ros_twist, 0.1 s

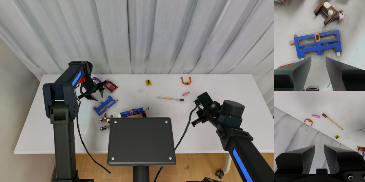R 338 -274 211, 75 12 -65, -42 84 -34, 20. L 447 232 68, -13 -25 -96, -54 83 -14, 29. Camera 21 13 852, 52 1 -85, 2 -100 0

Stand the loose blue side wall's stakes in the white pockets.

right_twist: {linear: {x: 0.000, y: 0.000, z: 0.000}, angular: {x: 0.00, y: 0.00, z: 0.00}}
right_gripper: {position: 0.020}
left_twist: {linear: {x: 0.004, y: 0.009, z: -0.022}, angular: {x: 0.04, y: 0.09, z: 0.32}}
left_gripper: {position: 0.029}
